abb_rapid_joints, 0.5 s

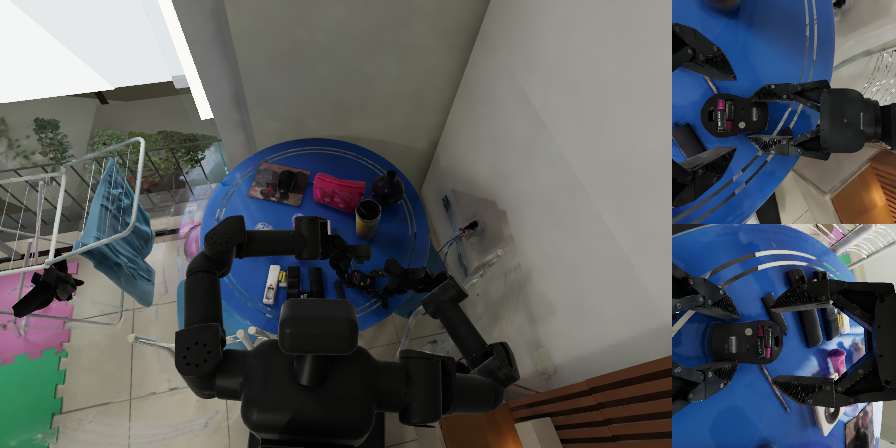R joints -13 -49 32 -100 -13 18 54, 415 -142 25, 12 71 -69, 99 -17 0, 57. L joints -84 17 -105 -88 49 37 -31, 424 -101 64, -6 -49 -87, -99 16 -3, 85. Camera -129 -42 1389, 49 2 -87, 9 -100 2
T_ROB_R: MoveAbsJ [-12.6,-49.5,31.7,-99.7,-12.8,17.6,53.9], vmax, fine, tool0;
T_ROB_R: g_MoveTo 57.1;
T_ROB_L: MoveAbsJ [-83.7,17.3,-104.8,-88.4,49.1,37.0,-30.9], vmax, fine, tool0;
T_ROB_L: g_MoveTo 85.4;

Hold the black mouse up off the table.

T_ROB_R: g_MoveTo 43.5;
T_ROB_L: MoveAbsJ [-64.8,24.7,-100.5,-69.6,44.6,-5.0,-39.1], vmax, fine, tool0;
T_ROB_L: g_MoveTo 86.0;
